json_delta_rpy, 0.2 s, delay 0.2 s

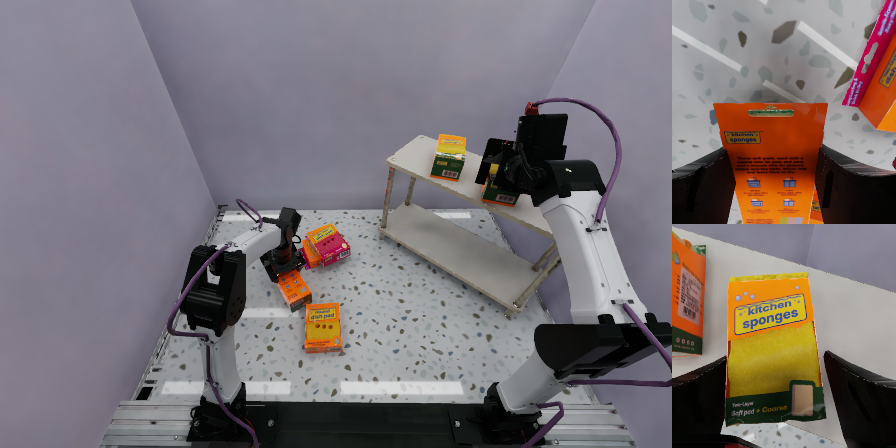R 429 -348 391, 82 -34 -46, -38 -92 1, 87. L 386 224 47, 23 17 -96, 54 -84 -2, 66. Camera -120 45 809, 70 2 -72, 1 -100 -2

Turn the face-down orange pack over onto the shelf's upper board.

{"right": {"position": {"x": -25.1, "y": 14.0, "z": 18.8}, "rotation": {"roll": 1.3, "pitch": -1.4, "yaw": -0.5}}, "left": {"position": {"x": 4.6, "y": -14.0, "z": 21.3}, "rotation": {"roll": -5.9, "pitch": -3.0, "yaw": -1.5}, "grip": 0.69}}
